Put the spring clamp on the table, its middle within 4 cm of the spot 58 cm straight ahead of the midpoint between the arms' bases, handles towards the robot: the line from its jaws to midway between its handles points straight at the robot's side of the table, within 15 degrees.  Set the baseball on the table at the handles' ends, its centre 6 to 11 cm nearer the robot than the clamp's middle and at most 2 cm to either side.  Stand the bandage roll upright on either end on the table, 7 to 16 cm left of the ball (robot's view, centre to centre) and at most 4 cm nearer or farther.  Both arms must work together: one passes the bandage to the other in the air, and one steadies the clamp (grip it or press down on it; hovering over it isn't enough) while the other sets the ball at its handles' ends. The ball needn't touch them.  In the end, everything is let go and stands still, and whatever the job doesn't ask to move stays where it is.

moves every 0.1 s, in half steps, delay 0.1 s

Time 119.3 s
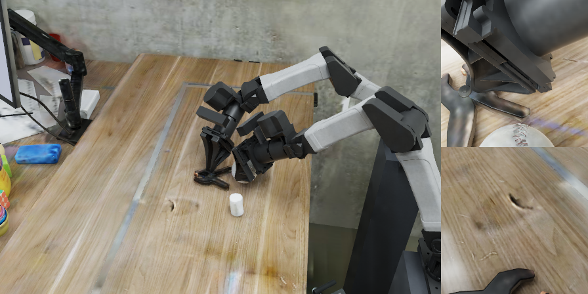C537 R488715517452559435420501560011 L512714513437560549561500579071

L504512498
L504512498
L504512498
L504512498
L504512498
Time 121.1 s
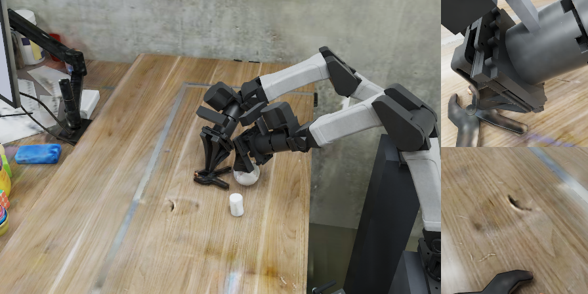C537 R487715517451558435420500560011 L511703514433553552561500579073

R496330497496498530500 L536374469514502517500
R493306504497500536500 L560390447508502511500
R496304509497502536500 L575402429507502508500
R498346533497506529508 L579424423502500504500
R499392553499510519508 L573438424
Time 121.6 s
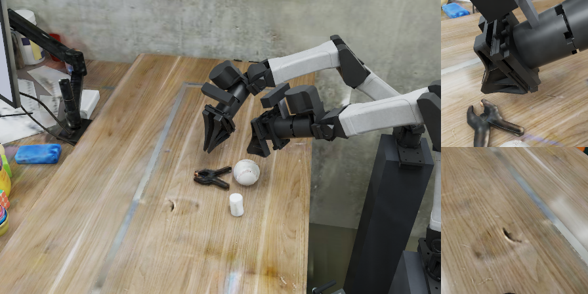C537 R486695517444551435421491561013 L521683506429545555561500579073

R498446581498514508512 L554464444500502500500
R497478608499518503507 L537486459498502496500
R499488615499520498512 L520500478
R501490606499518498507 L513506486
R503488573498512501505 L509498491
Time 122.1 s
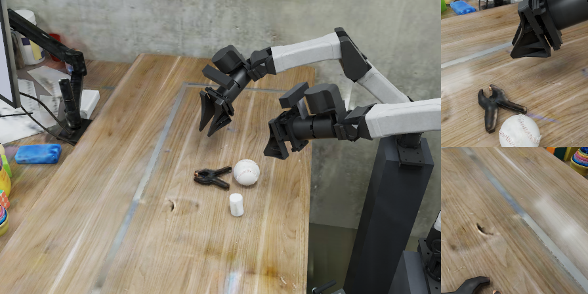C537 R484692532437550440427490568032 L529679497429546554560500580073

R505488547498508501500 L507492492
R506488524 L505488493
R508486514 L505488493
R508486511 L505488493
R508486511 L505488493
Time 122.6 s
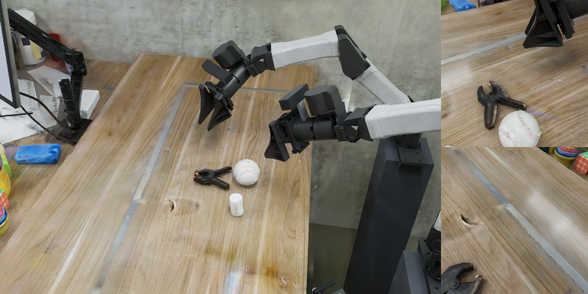C537 R484692539435550443430490571035 L530680497430547554560499580073

R508488511 L503488494
R508488511 L503488496
R508486511 L502494499
R508486511
R508488511
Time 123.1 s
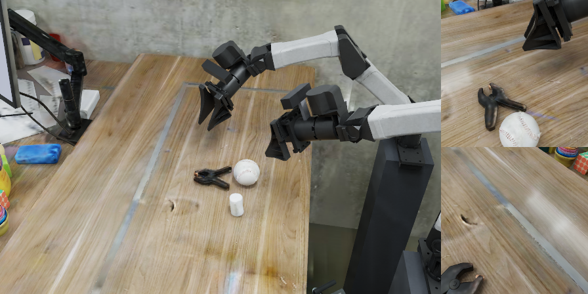C537 R484692539435550443430490571035 L530679496430546555561499579073

R508488511
R508486511
R508486511
R508486511
R508486511
R508486511
R506482511
R502474508
R499468503499500507500
R501468497499500507500
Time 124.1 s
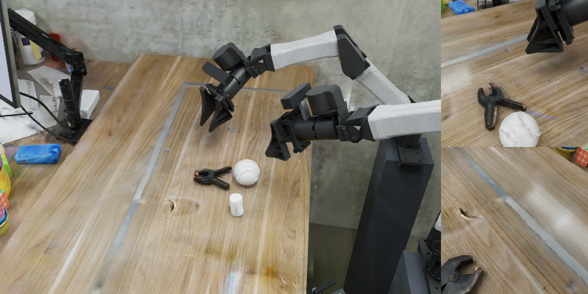C537 R485694540436552444431492572035 L530679496430546555561499579073

R501468497499498507500
R501466497499498507500
R499464498499498507500
R498464496499498507500
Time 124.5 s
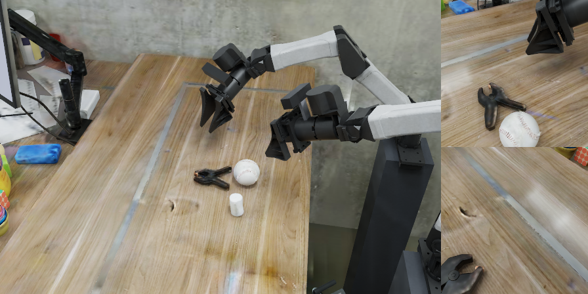C537 R485695540436552444431492572035 L530679496430546555561499579073

done
